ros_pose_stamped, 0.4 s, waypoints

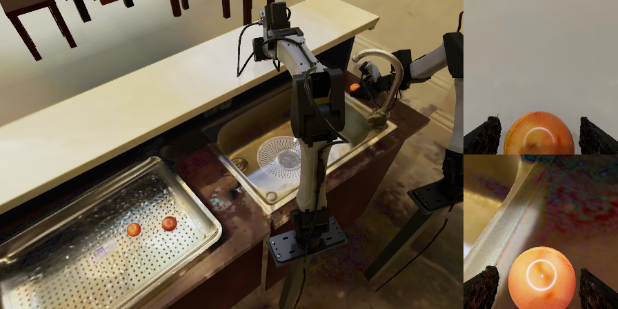R 506 -243 13, 64 49 -59, 60 -80 -2, 60. L 538 141 268, 80 -14 -59, -17 -99 0, 56. Camera -278 487 814, 62 -15 -77, -31 -95 -6
right_pose: {position: {x: 0.5063, y: -0.2425, z: 0.0135}, orientation: {x: -0.848, y: -0.280, z: -0.425, w: 0.151}}
right_gripper: {position: 0.0600}
left_pose: {position: {x: 0.5376, y: 0.1407, z: 0.2679}, orientation: {x: 0.887, y: -0.077, z: 0.453, w: 0.037}}
left_gripper: {position: 0.0565}

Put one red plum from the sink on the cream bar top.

right_pose: {position: {x: 0.5122, y: -0.2418, z: 0.0154}, orientation: {x: -0.847, y: -0.276, z: -0.429, w: 0.148}}
right_gripper: {position: 0.0514}
left_pose: {position: {x: 0.5389, y: 0.1405, z: 0.2638}, orientation: {x: 0.889, y: -0.078, z: 0.449, w: 0.036}}
left_gripper: {position: 0.0566}
